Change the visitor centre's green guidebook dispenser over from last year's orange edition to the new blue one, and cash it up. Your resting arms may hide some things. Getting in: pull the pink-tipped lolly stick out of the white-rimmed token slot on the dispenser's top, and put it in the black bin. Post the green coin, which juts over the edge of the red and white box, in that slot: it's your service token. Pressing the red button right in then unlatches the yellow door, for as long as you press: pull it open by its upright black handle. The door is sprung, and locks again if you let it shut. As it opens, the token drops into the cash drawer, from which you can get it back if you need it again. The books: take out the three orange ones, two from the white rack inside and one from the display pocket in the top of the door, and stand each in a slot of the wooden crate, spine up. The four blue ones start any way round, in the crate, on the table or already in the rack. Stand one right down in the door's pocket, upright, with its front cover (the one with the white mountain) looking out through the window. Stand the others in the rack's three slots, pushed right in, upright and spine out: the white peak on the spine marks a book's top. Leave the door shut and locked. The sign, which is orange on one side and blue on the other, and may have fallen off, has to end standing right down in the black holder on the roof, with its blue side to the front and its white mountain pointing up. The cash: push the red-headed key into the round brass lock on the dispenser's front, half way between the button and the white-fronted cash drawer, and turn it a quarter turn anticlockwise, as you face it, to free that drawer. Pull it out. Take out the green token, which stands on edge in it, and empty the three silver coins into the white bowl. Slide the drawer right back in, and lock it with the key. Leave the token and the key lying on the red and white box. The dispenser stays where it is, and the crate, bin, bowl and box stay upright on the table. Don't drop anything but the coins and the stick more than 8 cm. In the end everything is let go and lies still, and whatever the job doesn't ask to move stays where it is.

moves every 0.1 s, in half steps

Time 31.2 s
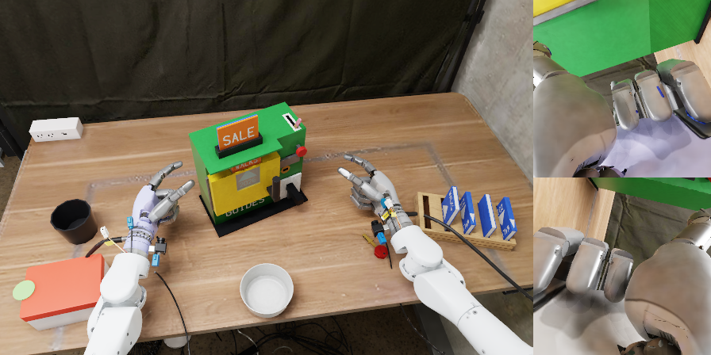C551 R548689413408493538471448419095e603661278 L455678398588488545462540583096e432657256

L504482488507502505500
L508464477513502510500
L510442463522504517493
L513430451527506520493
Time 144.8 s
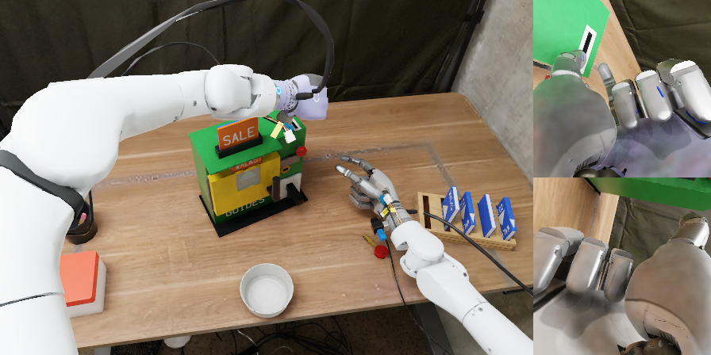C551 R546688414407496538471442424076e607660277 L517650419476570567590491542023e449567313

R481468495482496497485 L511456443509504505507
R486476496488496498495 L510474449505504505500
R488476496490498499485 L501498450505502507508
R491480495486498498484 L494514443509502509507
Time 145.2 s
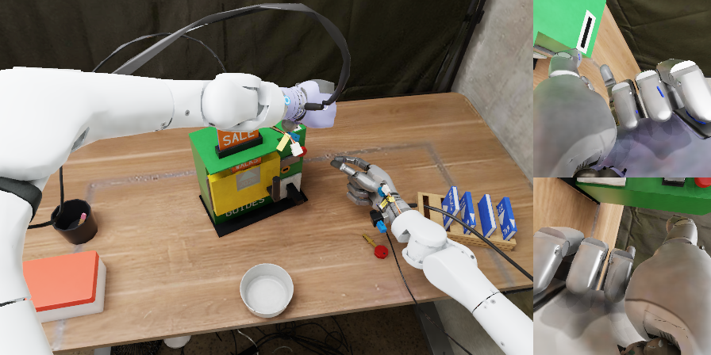C551 R543684413407501536472435430051e611658277 L519646409474565571591492540032e443559309

R489476492488498496500 L498526431507506509500
R489474492488498496485 L493532436507504509507
R487474492486498496484 L487538439509502509507
R489474492486498496500 L487542441507502507500
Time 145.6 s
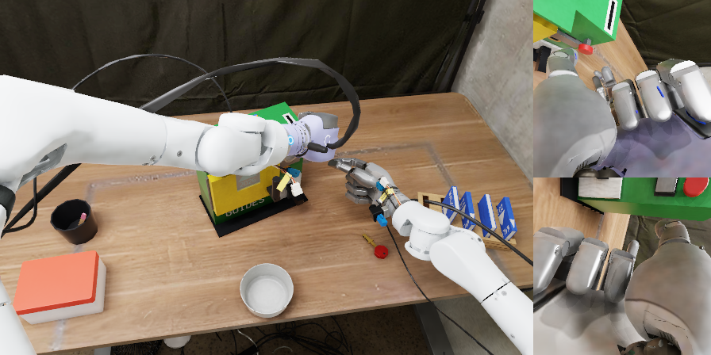C551 R541681411406507535471429436031e614656278 L518652399472559576593496537039e439557307

R489468492488498496485 L482548443505502507500
R487470490488498496484 L477550448507502507500
R487472492488498496500 L477552448505502507500
R486466488485496494487 L472560457505500507500
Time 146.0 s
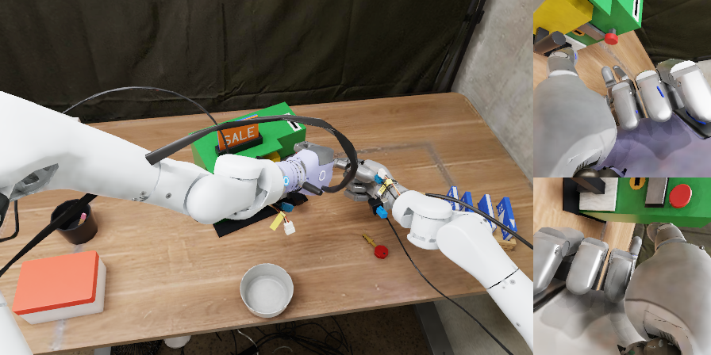C551 R538677408406514532470422444007e615654281 L514662388471553580594498535039e437560306

R482462483483496491486 L468564469507500507500
R485460490489496492500 L471556475505500505500
R475464492487496494500 L481540495
R469472491485496494500 L488524514
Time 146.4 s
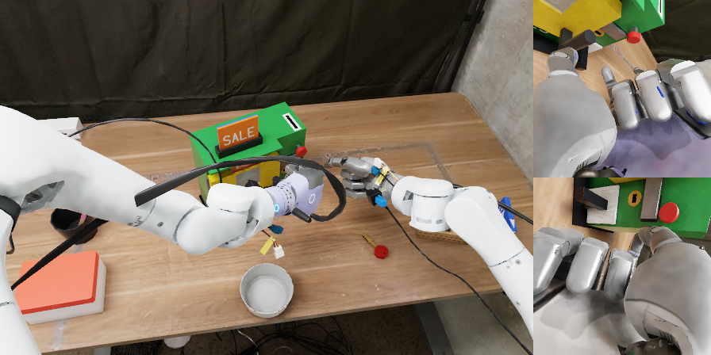C551 R534672404406523527467418454000e614652287 L509670385470549582594499535039e436565308

R467466493489494494500 L491516523
R478472499493496495500 L492514515
R481484507 L495508505
R484496512
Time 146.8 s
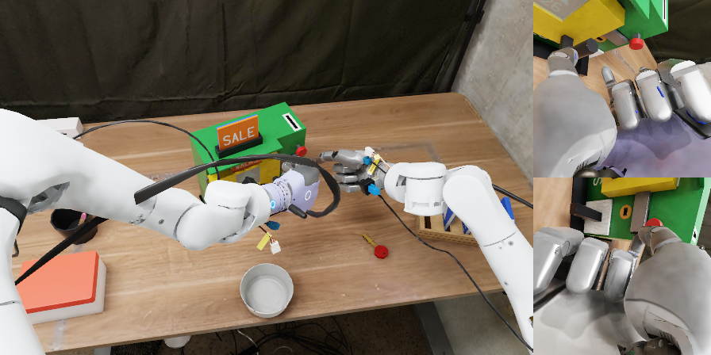C551 R529668404406526524466417457000e610651293 L508672388470549582594499535039e436567309

R484504510
R485504508
R486502510
R486502510e500492512
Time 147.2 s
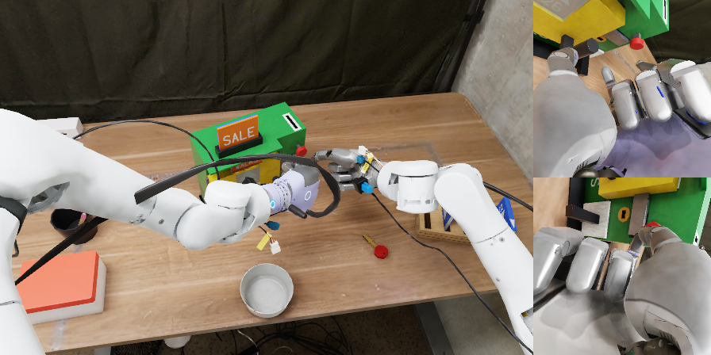C551 R526669406406526523466417457000e608651295 L508672388470549582594499535039e436567309

R487502508e500492512
R493502505
hold
hold
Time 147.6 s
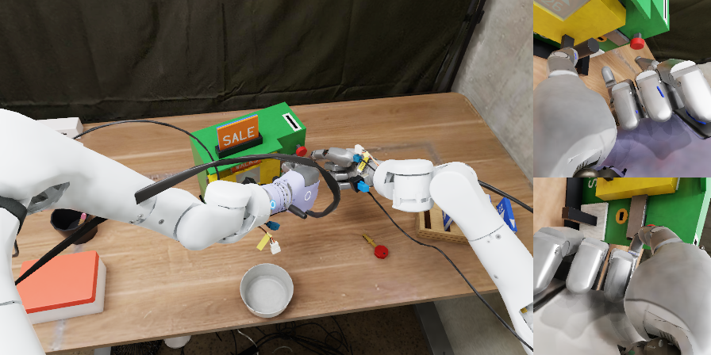C551 R525669407406526523466417457000e608650296 L508672388470549581594500535039e436567309

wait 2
L496508514
L490516525
L487520534
L487520534
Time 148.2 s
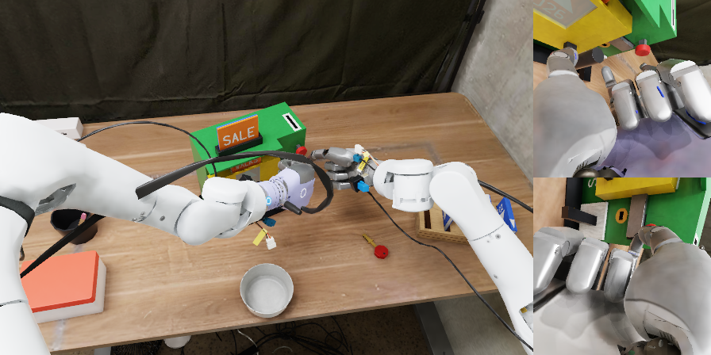C551 R525669407406526523466417457000e608650297 L506675393470550581594500535039e437570310

R488504510 L489520535
R476506523 L489520535
R475502520 L493512521500498502474
R483498516 L497504508500498502474
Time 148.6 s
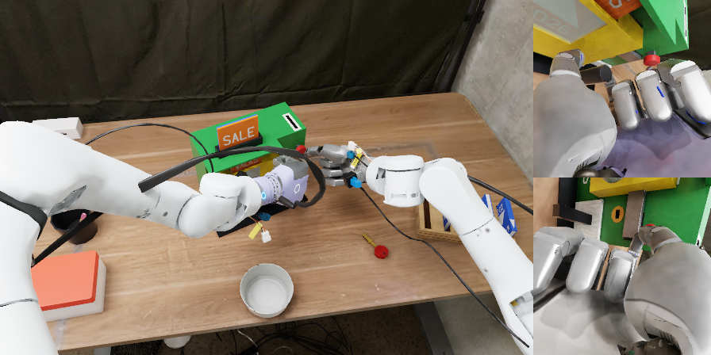C551 R522670410407527524465417457000e605650299 L504679397469550581593501536020e438573311

R488498512 L504496503500500500475
R488498510 L502496502500500500487
R489498508 L504496501
R491498507 L506496501
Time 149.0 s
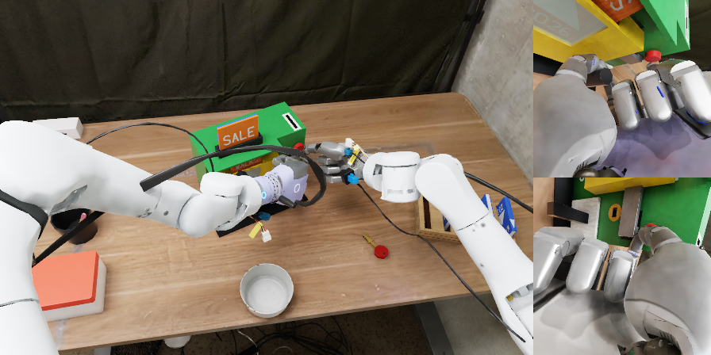C551 R522671412407527524465417457000e604649301 L504679398468550581593501536000e438573311

R491496505 L506496501
R491496503 L506496499
R492494501 L507496493
R492494501 L508496489502504498500
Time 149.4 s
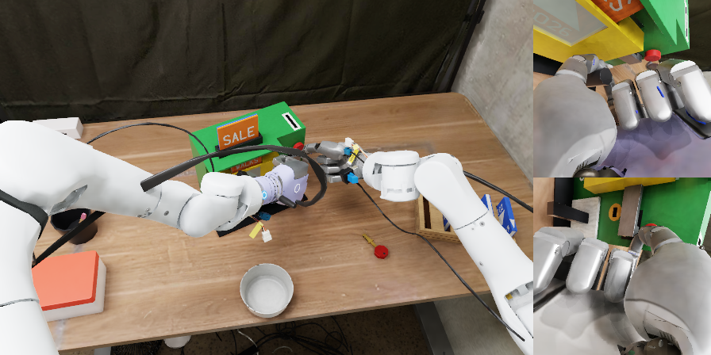C551 R522671413407527524465417457000e604649301 L504679397468550581593501536000e438573311

R492494501 L507496483
R492494501 L507496481500506498500
R492494501 L506496485
R492494501 L506496485
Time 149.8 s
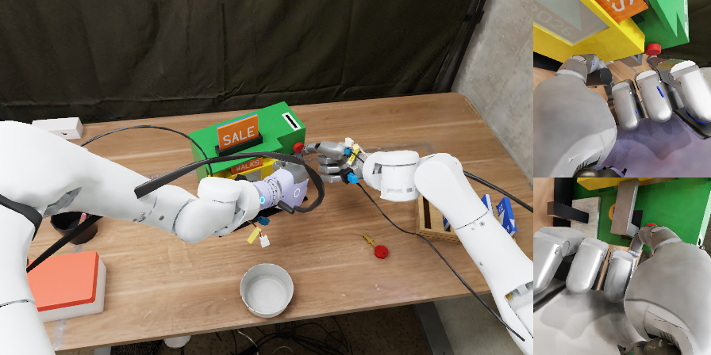C551 R522671413407527524465417457000e604649301 L504679395470550581594501534000e436573310

R492494501 L507496483500506500500
R492494501 L506496485
R492494501 L505496491
R492494501 L507496495
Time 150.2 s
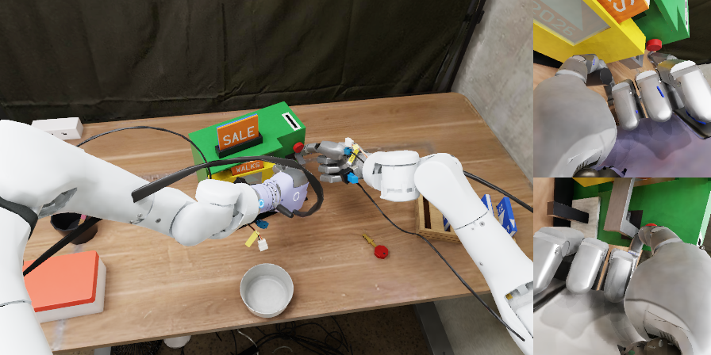C551 R522671413407527524465417457000e604649301 L504679393471550582594501533000e436572310

R492494501 L507496497
R492494501 L507496497
R492494501 L507498497
R492494501 L506498499
R492494501 L504498499
R492494501 L504498499
R492494501 L506498499
R492494501 L506498499
R492494501 L504498499
R492494501 L504498499
R492494501 L506498499
R513488494 L505496482500506498500
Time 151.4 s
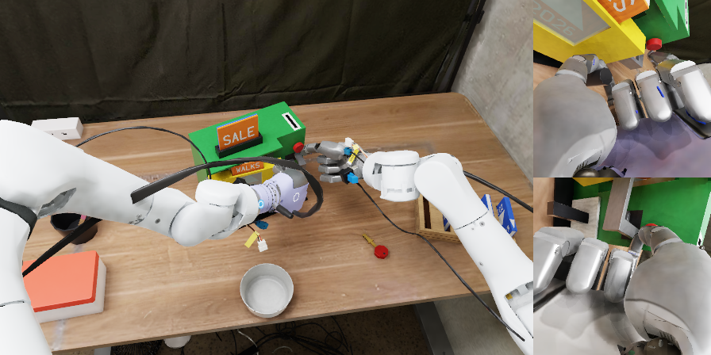C551 R522671413407527524465417457000e605649301 L504679392472550582595501532000e435572309

R536482489 L505494464502510498500
R561476495506500503514 L501496450502512498500
R574476503510502503512 L496496445500512498500
R565486500508502503509 L495496453500510498500
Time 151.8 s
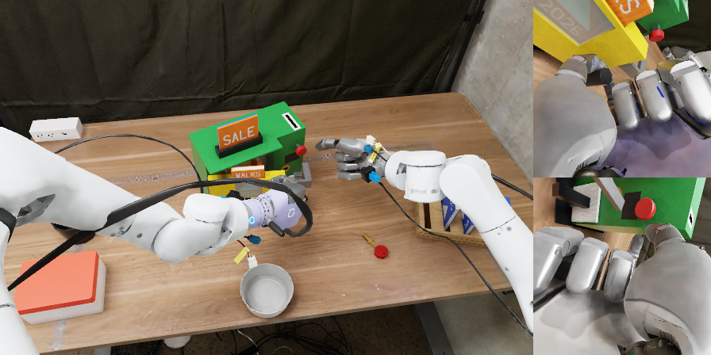C551 R532666412406524525467418454010e613647297 L502679383477549584597501526000e431570307

R562492503512502504514 L491496452500512498500
R567492510518500505514 L484496445500514498500
R557498509514500502507 L486496456498510498500
R552502506512502502500 L479496454498512498500e452500467
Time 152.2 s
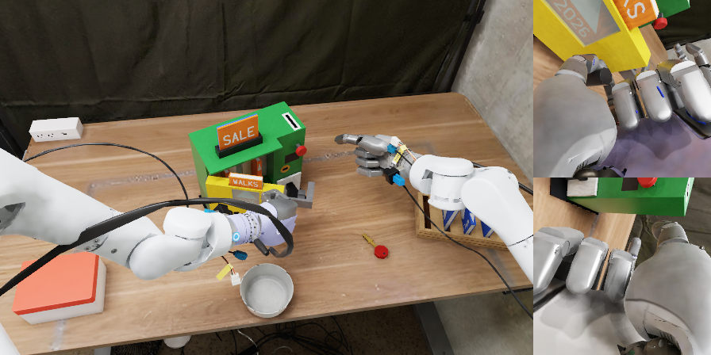C551 R544664414406519527469422445023e620646290 L498679374484549586598501518000e426568302

R549498507516500504500 L470496445500516500500e438504452
R536504503508500503500 L458496443500516498500
R516510498 L453496447500516498500
L447496452500516498500
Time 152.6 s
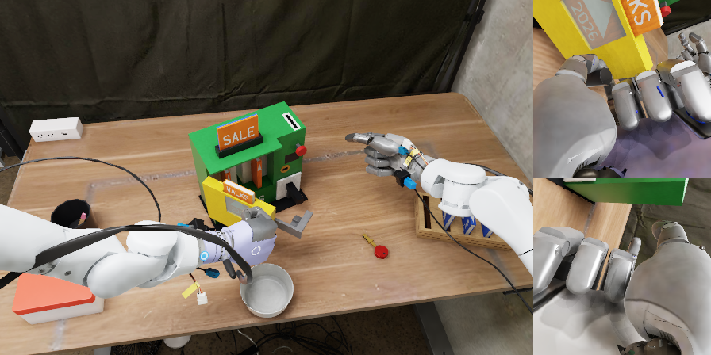C551 R549664415405516528470425441023e623645287 L489679364493549587600501508000e415568293

L444496457498516498500e438510428
L439496465498516498500e435520420
L438496470500514498500
L437496478500514498500
